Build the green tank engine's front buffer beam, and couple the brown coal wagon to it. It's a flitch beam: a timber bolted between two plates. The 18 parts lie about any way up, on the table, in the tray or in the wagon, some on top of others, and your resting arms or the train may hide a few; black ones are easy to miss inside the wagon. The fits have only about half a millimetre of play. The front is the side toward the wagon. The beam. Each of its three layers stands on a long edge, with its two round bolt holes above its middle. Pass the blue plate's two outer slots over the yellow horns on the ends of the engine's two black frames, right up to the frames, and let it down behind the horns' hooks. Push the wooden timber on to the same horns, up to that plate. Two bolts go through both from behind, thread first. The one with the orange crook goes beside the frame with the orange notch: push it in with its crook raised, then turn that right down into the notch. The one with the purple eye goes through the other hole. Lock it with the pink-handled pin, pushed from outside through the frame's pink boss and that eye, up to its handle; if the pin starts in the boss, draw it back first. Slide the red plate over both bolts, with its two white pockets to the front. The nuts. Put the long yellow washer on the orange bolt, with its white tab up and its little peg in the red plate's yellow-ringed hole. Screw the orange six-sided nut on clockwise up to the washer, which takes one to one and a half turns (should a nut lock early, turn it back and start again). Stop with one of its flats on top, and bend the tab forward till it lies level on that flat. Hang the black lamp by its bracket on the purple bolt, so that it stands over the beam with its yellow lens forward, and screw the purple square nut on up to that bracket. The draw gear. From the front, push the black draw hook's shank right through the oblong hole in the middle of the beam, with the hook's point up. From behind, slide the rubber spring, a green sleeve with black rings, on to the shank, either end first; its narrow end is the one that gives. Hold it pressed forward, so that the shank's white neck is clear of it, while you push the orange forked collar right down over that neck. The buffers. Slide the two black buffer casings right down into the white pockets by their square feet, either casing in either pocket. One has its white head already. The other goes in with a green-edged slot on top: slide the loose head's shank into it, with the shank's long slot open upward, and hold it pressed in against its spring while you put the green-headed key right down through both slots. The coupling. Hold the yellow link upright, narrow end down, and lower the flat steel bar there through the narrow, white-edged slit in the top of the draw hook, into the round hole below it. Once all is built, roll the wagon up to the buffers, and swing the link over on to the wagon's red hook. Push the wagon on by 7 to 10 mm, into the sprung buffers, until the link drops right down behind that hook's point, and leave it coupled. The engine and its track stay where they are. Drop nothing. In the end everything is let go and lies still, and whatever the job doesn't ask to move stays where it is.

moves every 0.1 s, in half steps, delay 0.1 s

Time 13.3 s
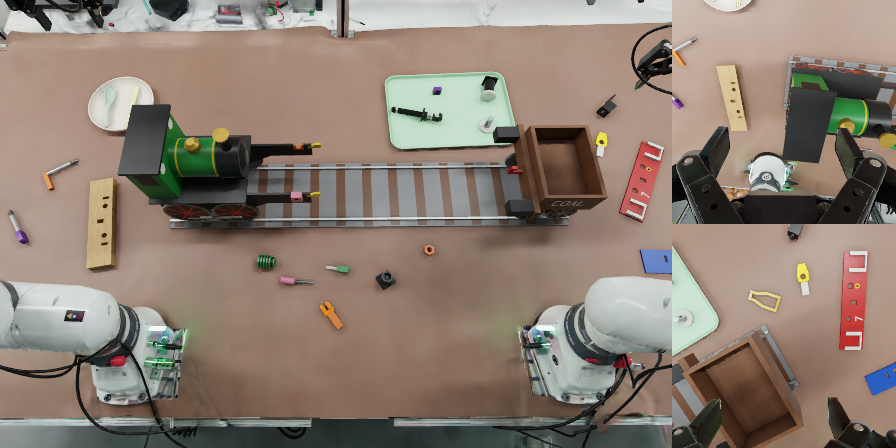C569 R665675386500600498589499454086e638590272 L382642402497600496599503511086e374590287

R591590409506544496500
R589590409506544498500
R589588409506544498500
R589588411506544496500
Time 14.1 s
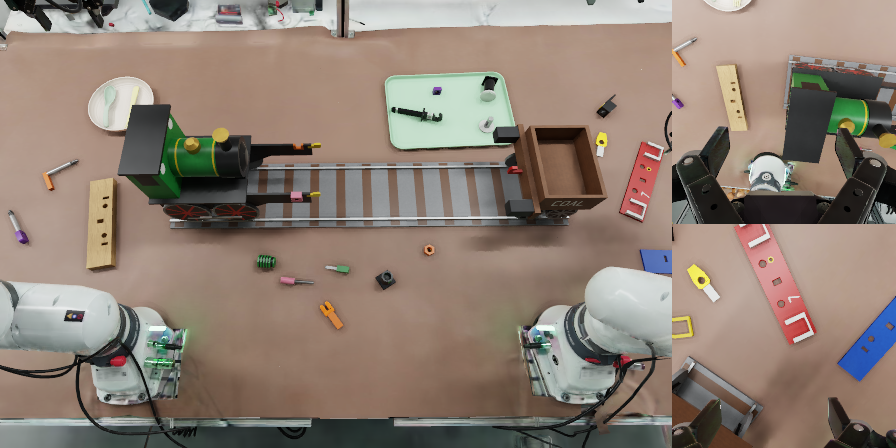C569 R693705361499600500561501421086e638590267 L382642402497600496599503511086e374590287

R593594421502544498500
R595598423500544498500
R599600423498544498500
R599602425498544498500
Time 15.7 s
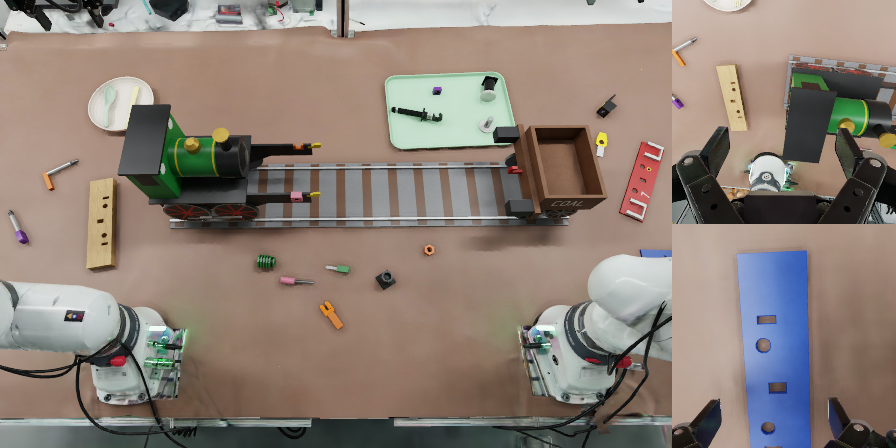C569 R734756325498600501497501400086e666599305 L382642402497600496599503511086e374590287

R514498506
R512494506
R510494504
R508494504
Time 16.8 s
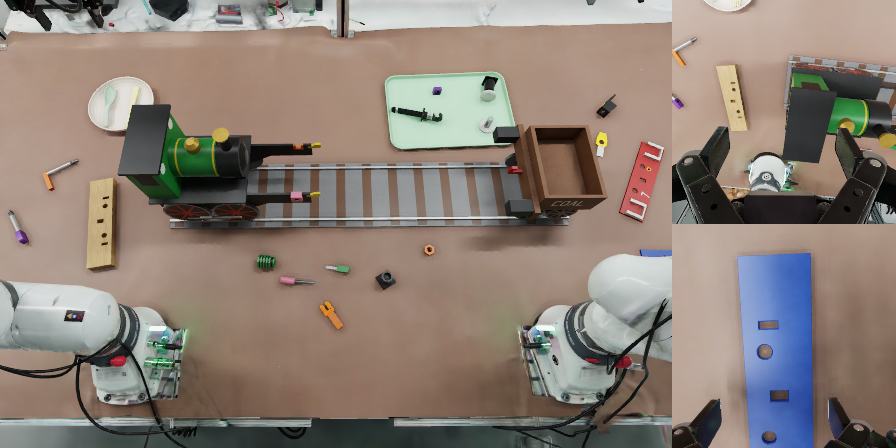C569 R735757326499600502497502400086e668600307 L382642402497600496599503511086e374590287

R502496502
hold
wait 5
R496510500
R492518496498500500500
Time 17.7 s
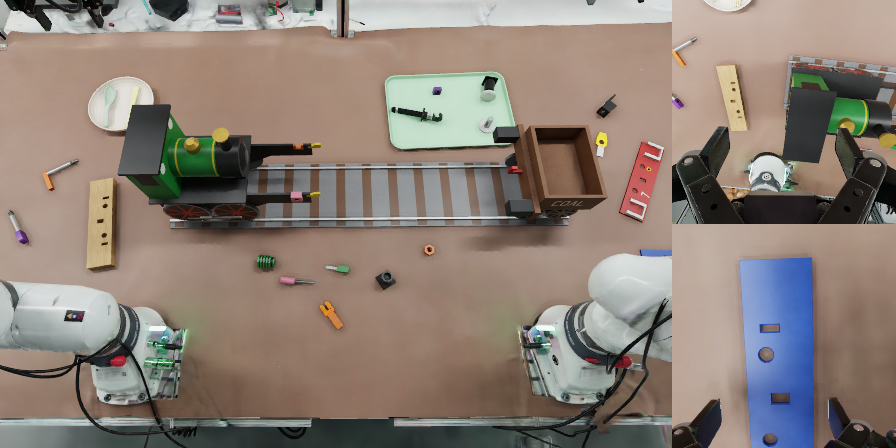C569 R736757326499600502497502400086e668600307 L382642402497600496599503511086e374590287

R490526494494500500500
R490530488492500500500
R492528488492500500500
R494528490494500500500
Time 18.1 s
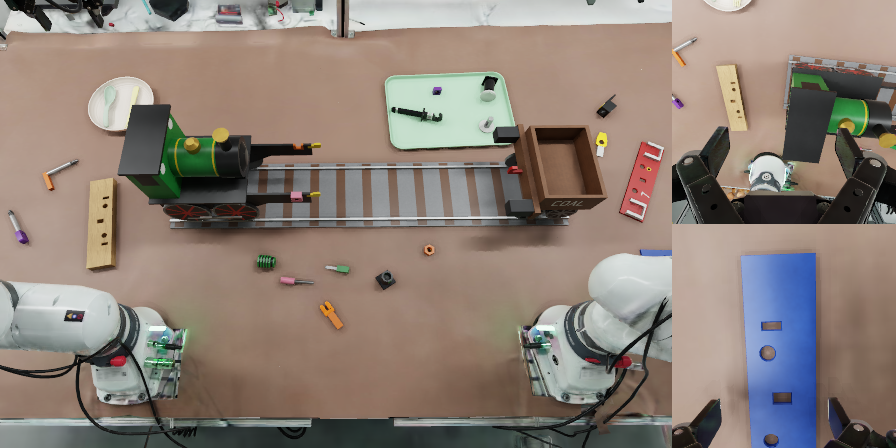C569 R735758326499600502498502400086e668601308 L382642402497600496599503511086e374590287

R494528492
R496530494
R498532494
R500526492
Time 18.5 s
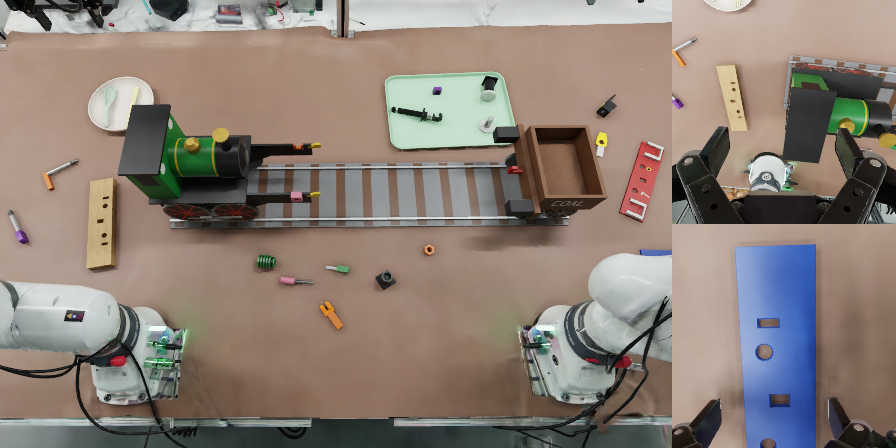C569 R734761326499600501498501400086e670602309 L382642402497600496599503511086e374590287

R502520492
R504514494
R504510496
R504510496
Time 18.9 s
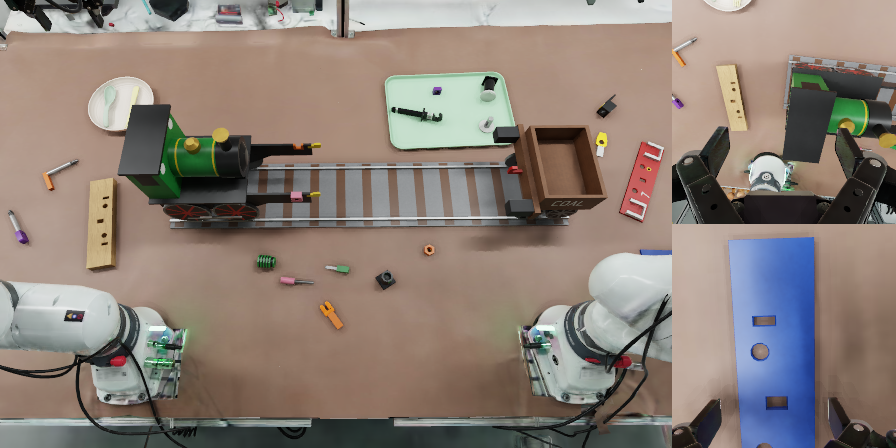C569 R734763326499600500498500400086e671603310 L382642402497600496599503511086e374590287

R504510496
R504510496
R504508496
R502508498
R502508498
R502506498
R502504498
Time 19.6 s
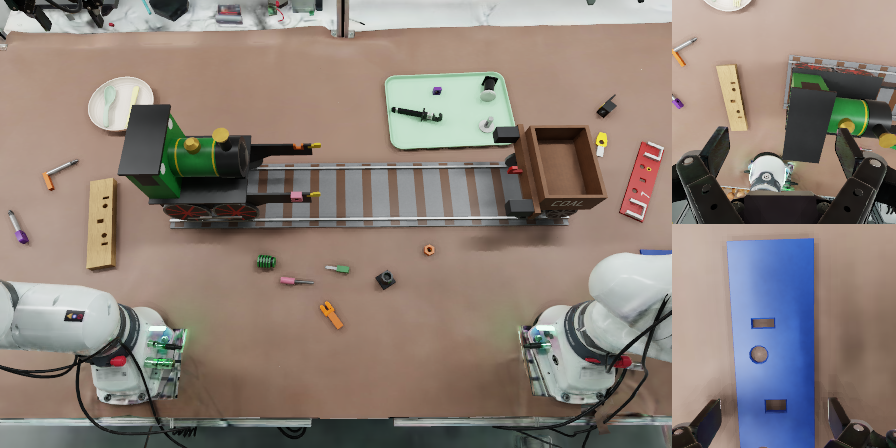C569 R734763325499600500498500400086e671604311 L382642402497600496599503511086e374590287

R502504498
R502504498
R500504498
R500504498
R500504498
R500504498
R500504498
R500504498
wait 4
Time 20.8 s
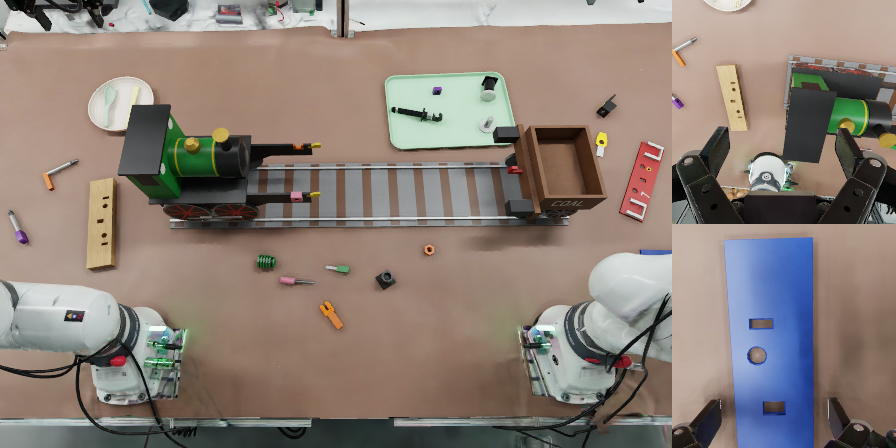C569 R734764325499600500498499400086e671604311 L382642402497600496599503511086e374590287

hold
hold
R500500500500500500460
R500500500500502500460
R500500500500502500460
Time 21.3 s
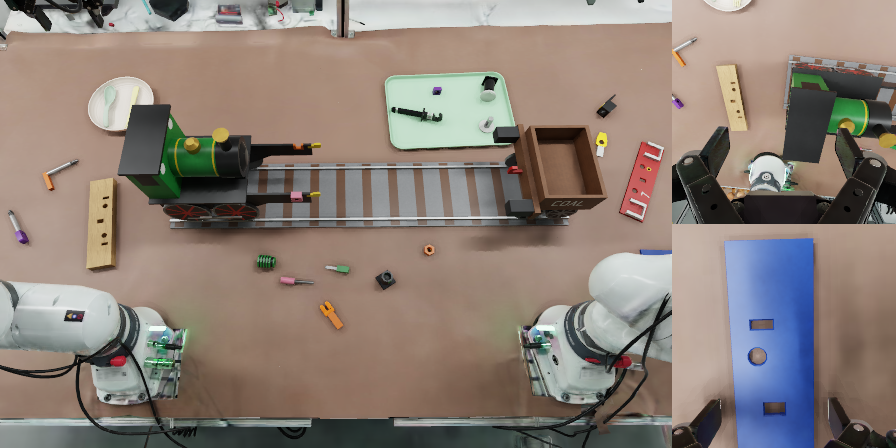C569 R734764325499600500498499400086e672604312 L382642402497600496599503511086e374590287

R500500500500500500460
R494504500500500500460
R496502500500500500460
R496502500500500500460
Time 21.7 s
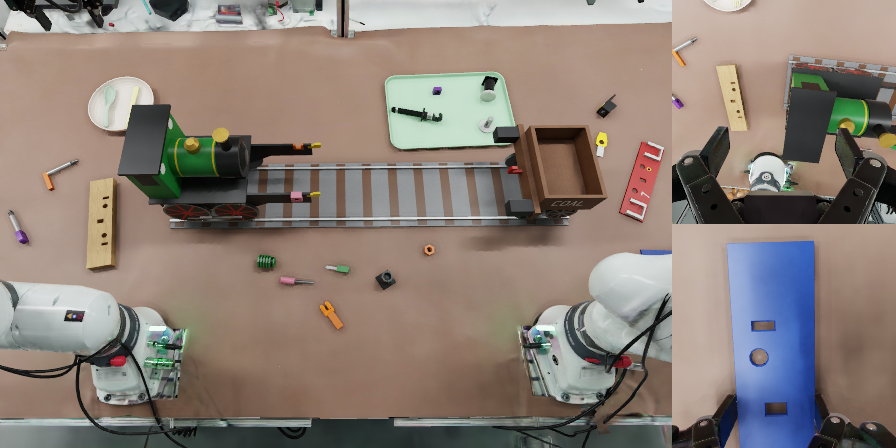C569 R735764325499600500497500400064e671604311 L382642402497600496599503511086e374590287

R496502500
R496502500
R496502500
R496502500
R496474500
R496448500
R486412502500498502490
R474378506500496506490
R444352515502494512490
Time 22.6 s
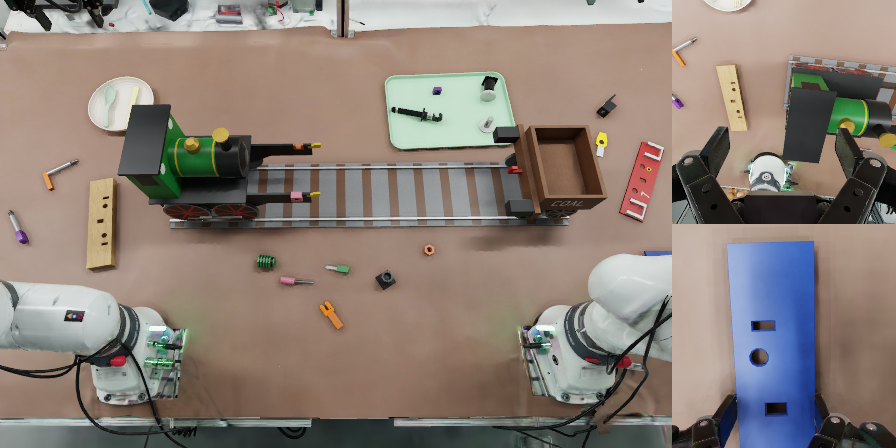C569 R737760324500600498500498400064e669602309 L382642402497600496599503511086e374590287

R414340519506490518490
R392338517508488520490
R382342515508486522490
R376350511508484522490
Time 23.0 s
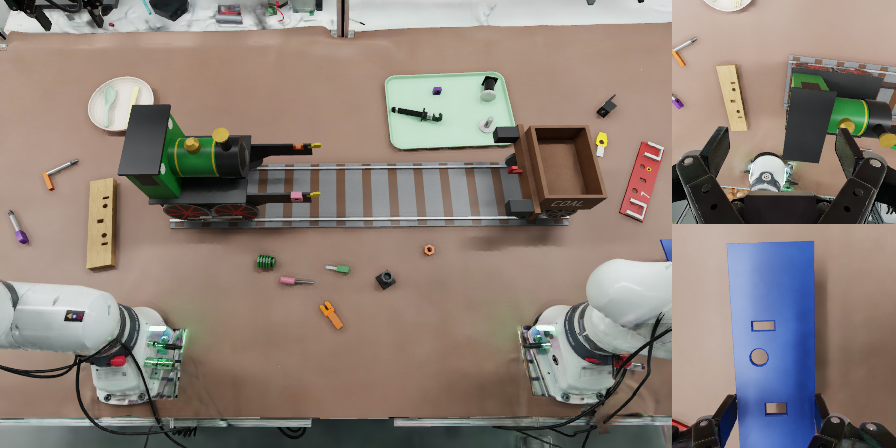C569 R730740328493600497507498400064e658594294 L382642402497600496599503511086e374590287

R376356509506484520490
R374364509506484520490
R374370511504482518490
R374376509502482518490
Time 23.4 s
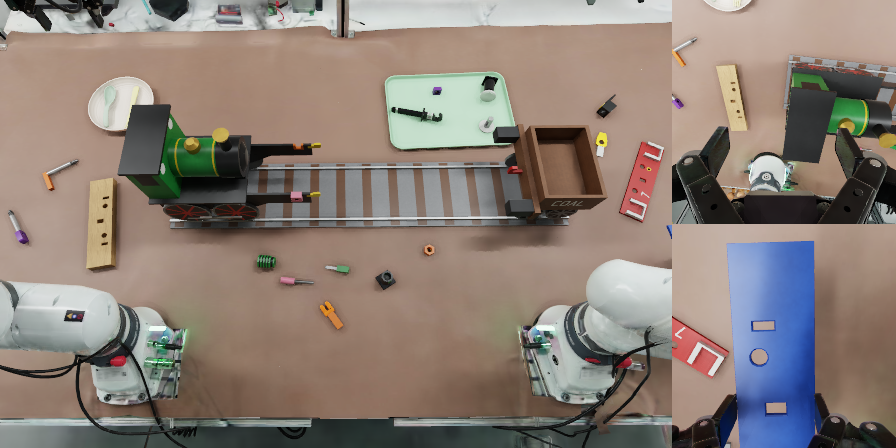C569 R715720331480598500517503401064e646590273 L382642402497600496599503511086e374590287

R376380507502482518490
R374384507502482518490
R374386509504484518490
R370388515506484520490
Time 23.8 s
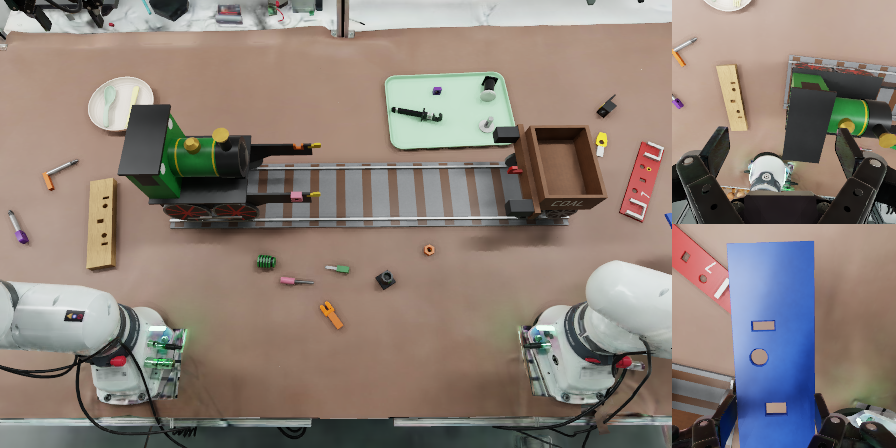C569 R698704334470596499528508404064e638592259 L382642402497600496599503511086e374590287

R368392515506484522490
R364398515506484522490
R362404515506484522490
R360410515508484522490
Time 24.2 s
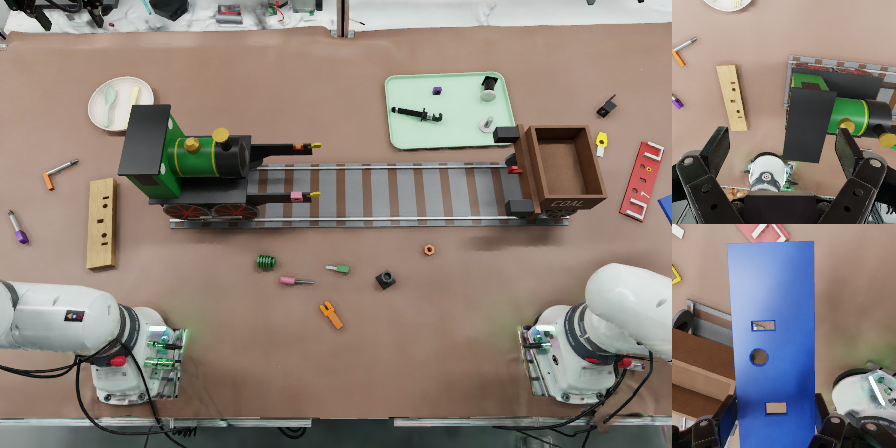C569 R679690339459591499537516409064e634595250 L382642402497600496599503511086e374590287

R358416513508482522490
R356422511508482522490
R354428509508484522490
R350436509508484524490
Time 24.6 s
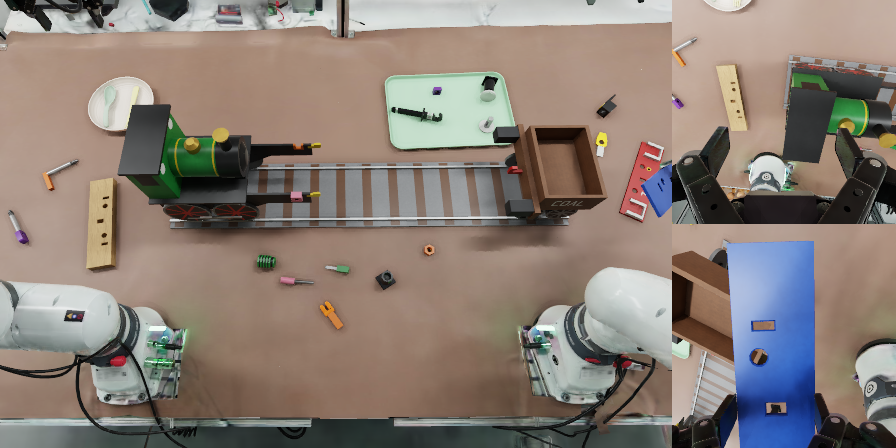C569 R658679344448586500545527415064e633597244 L382642402497600496599503511086e374590287

R348444507508484524490
R346456505510484524490
R344466503510484524490
R342474501510484524490
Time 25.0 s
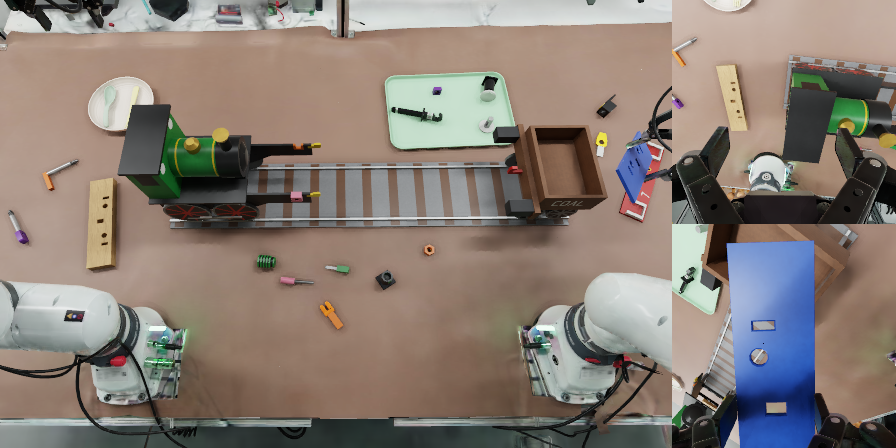C569 R636670349437578499550539422064e635599241 L382642402497600496599503511086e374590287

R344482505512484522490
R344490507516486522490
R346498507518486522490
R348506505520484524490
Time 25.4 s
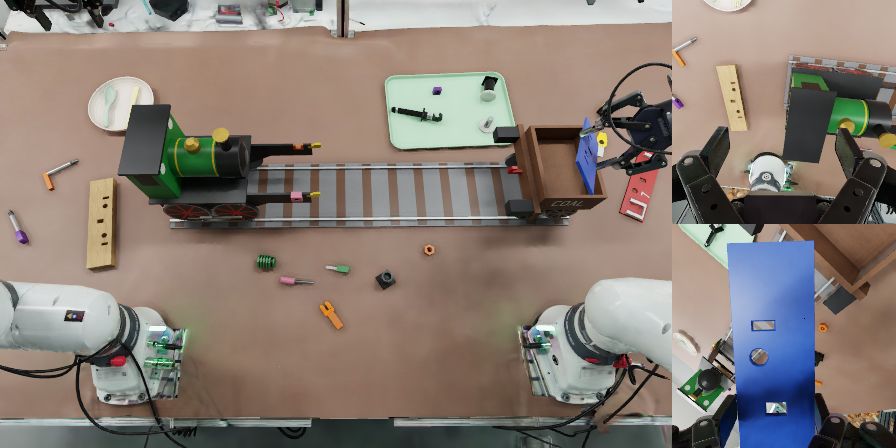C569 R616667353429570498550549429064e638600239 L382642402497600496599503511086e374590287

R350512505520484524490
R354518505520484524490
R354526507518484524490
R356536511518484524490
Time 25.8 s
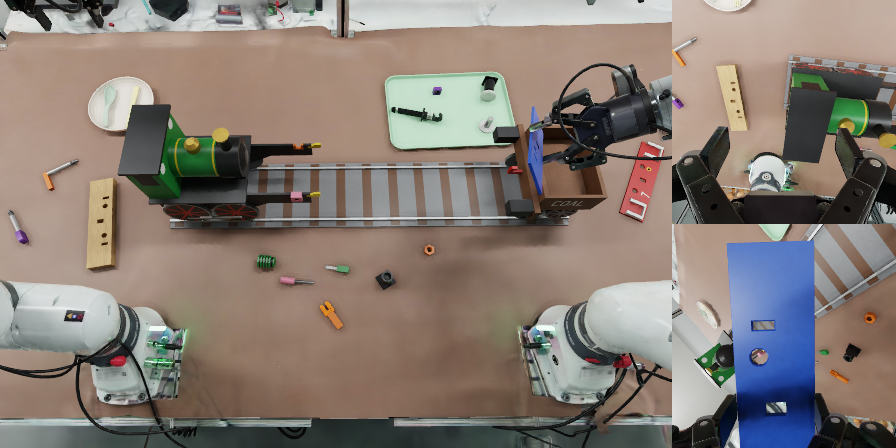C569 R590668357419559500548565441064e642599241 L382642402497600496599503511086e374590287

R358544517518484524490
R360554519518484524490
R360558521516484524490
R362566523516484522490
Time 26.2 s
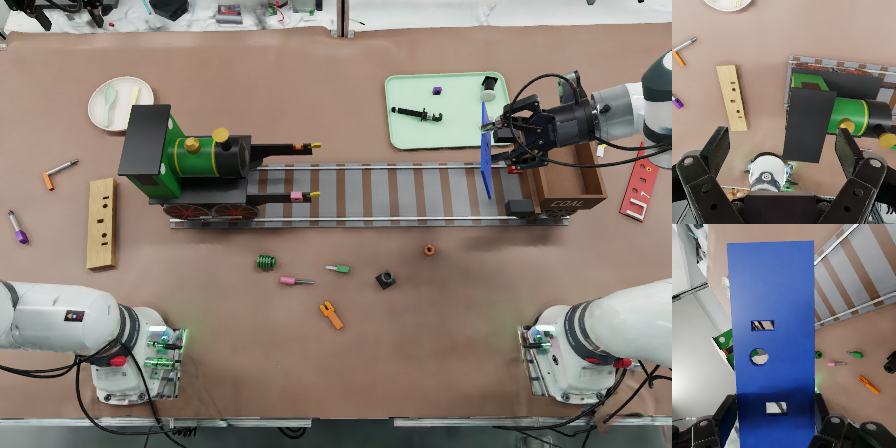C569 R571672359413549501542577452064e646596248 L382642402497600496599503511086e374590287

R362568525518484522490
R362570529520486522490
R360572533520486522490
R362580535520488522490
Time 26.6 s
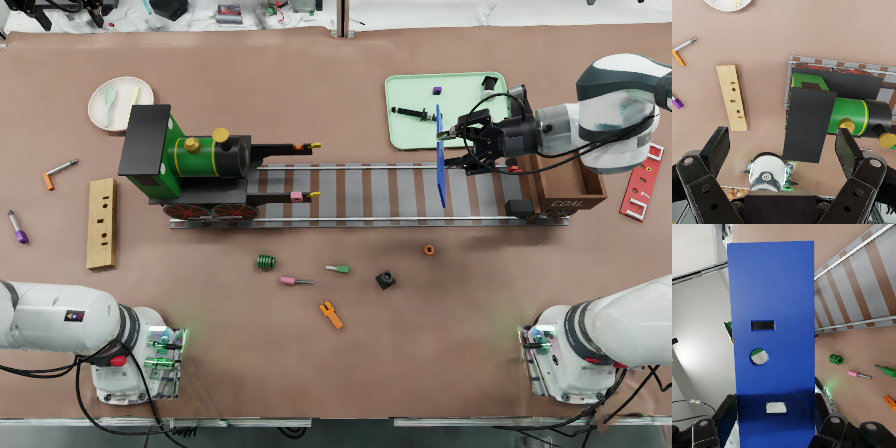C569 R548683362406535501533588465064e641591270 L382642402497600496599503511086e374590287

R364584535520488522490
R366590533520488524490
R368590531520488524490
R374594529520490524490
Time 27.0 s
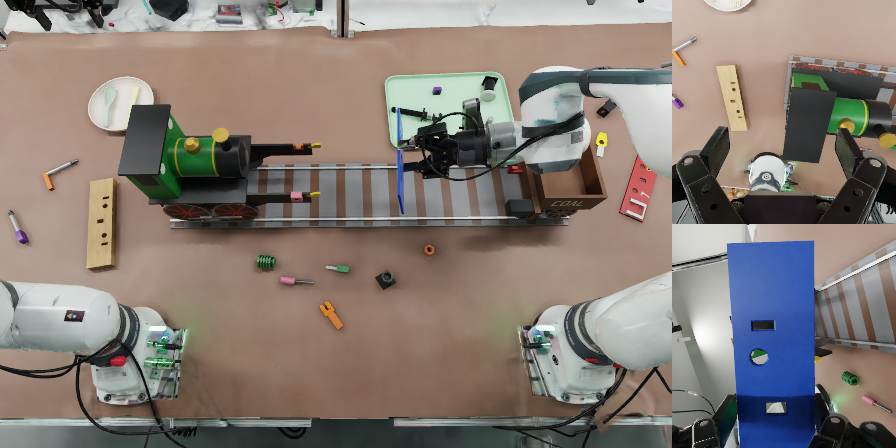C569 R530696366403525501524594477064e629592293 L382642402497600496599503511086e374590287

R378594529520492524490
R386592525520492524490
R394590523518492524490
R402584521518494522490
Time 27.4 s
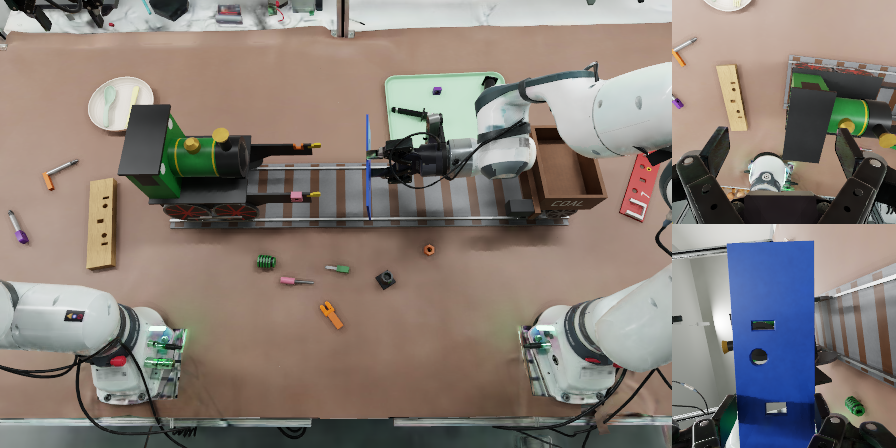C569 R514711370401514500513598488064e616601315 L382642402497600496599503511086e374590287

R410580519516494522490
R410566513514494518490
R408552509512494516490
R412528505508494512490
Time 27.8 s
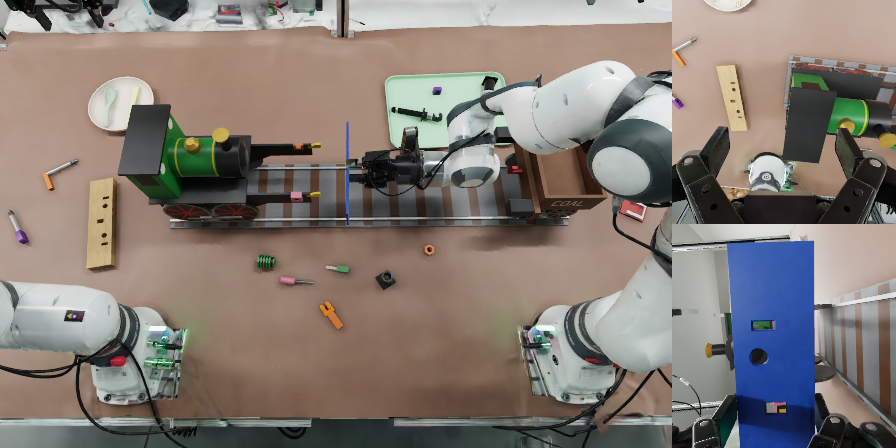C569 R502724373400505500504600497064e607615329 L382642402497600496599503511086e374590287

R416508499504494508490
R442492495502494504490
R464486494
R482488494
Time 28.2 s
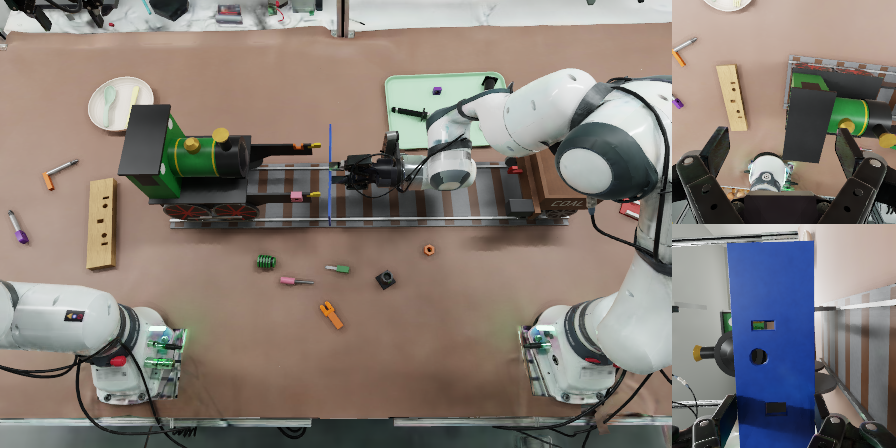C569 R492728374400500499500600499064e601622333 L382642402497600496599503511086e374590287

R492490494
R494492492
R494492492
R494492492
R494492492
R494492492
R496492492
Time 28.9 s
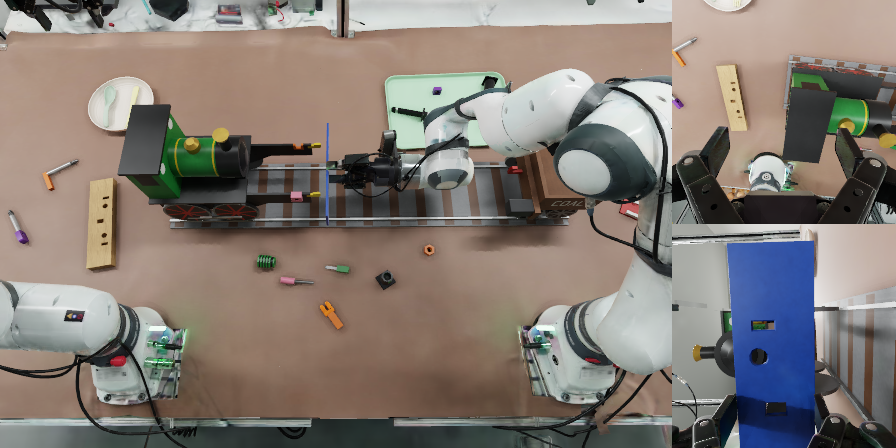C569 R491727374400500499500600500064e601623333 L382642402497600496599503511086e374590287

R498494494
R502496498
R504496500
R506496500
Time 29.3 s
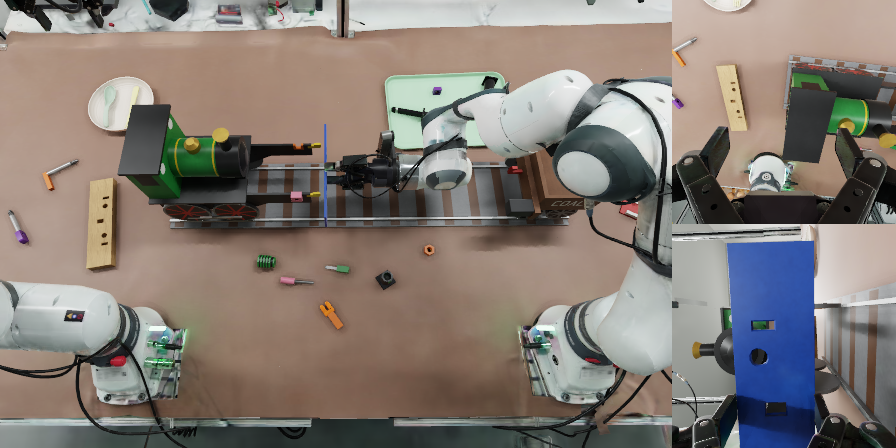C569 R490727373400500498500600500064e600623333 L382642402497600496599503511086e374590287

R506496500
R506496500
R504496500
R504496500
R504496500
R504494500
R504494498
R504494498
R502494498
R502496496
R502496496
R498492500
R494490504500500500490
R490488506
R490488508
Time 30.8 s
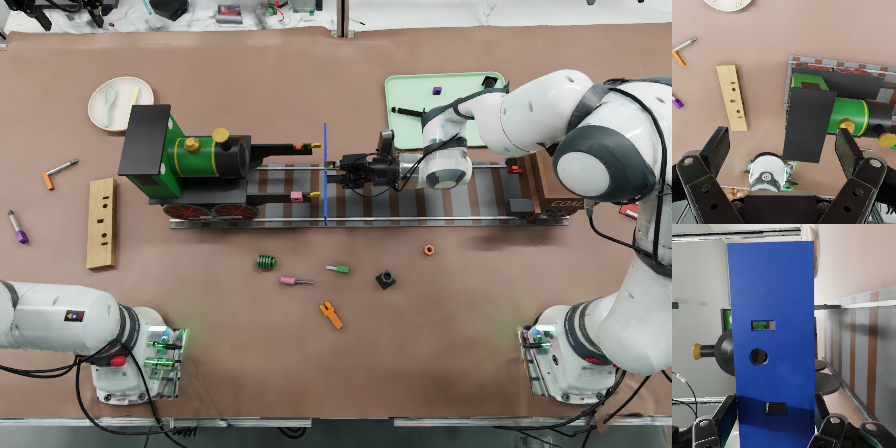C569 R489727373400500498500600500064e600622333 L382642402497600496599503511086e374590287

R492490506
R496492504
R498496502
hold
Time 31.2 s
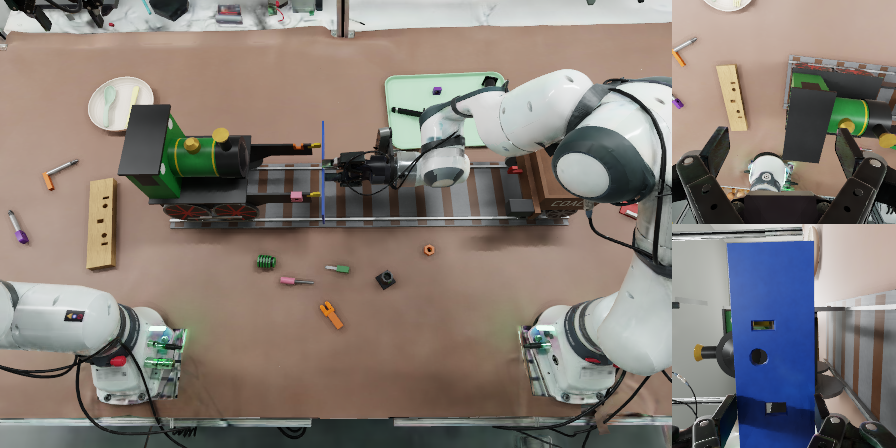C569 R488725374400500498500600501064e600622332 L382642402497600496599503511086e374590287

hold
hold
hold
hold
hold
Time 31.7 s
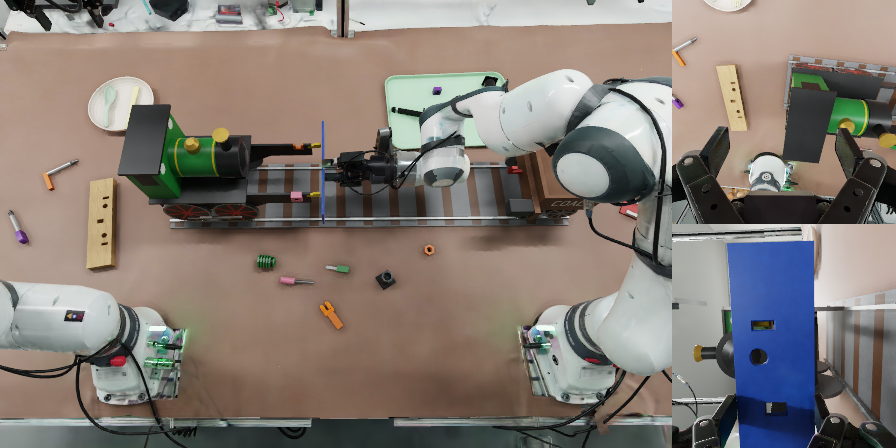C569 R488725374400500498500600500064e600622332 L382642402497600496599503511086e374590287

hold
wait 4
R496500498
R490498498
R484498498
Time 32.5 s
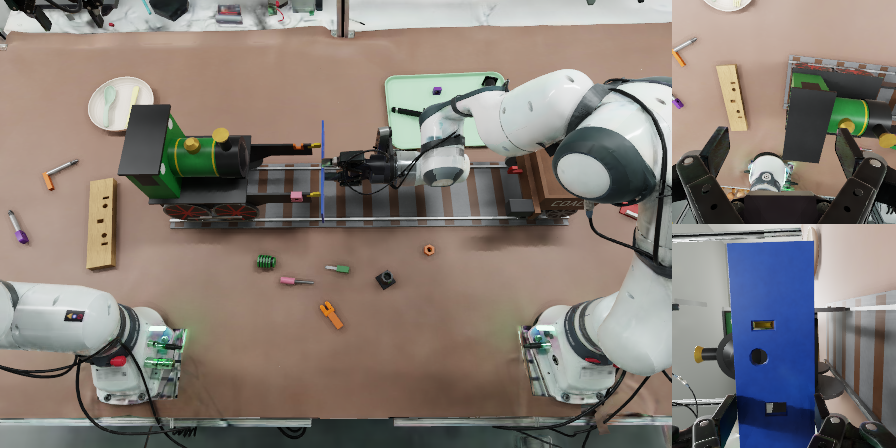C569 R488725375400500498500600500064e600622332 L382642402497600496599503511086e374590287

R484498500
R488498502
R490498502
R492500500
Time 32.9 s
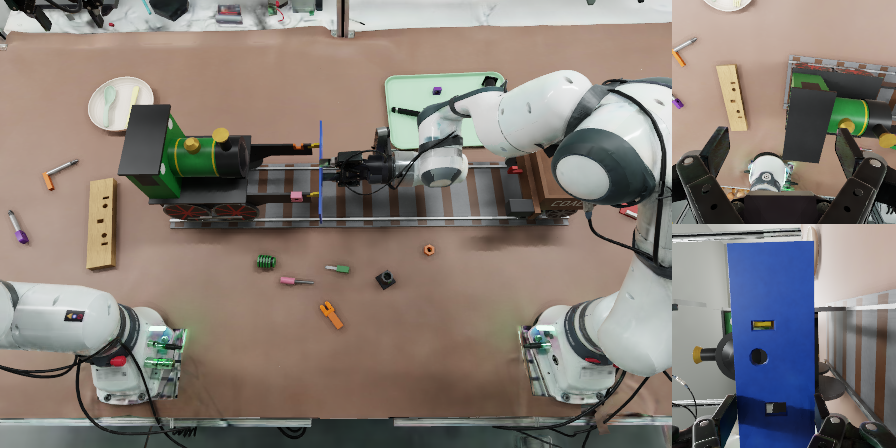C569 R486725374400501499501600500064e599622332 L382642402497600496599503511086e374590287

R494500500
R494500500
R494500500
R494500500
R494500500
R494500500
R494500500
R496500500
R496500500
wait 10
R492500500
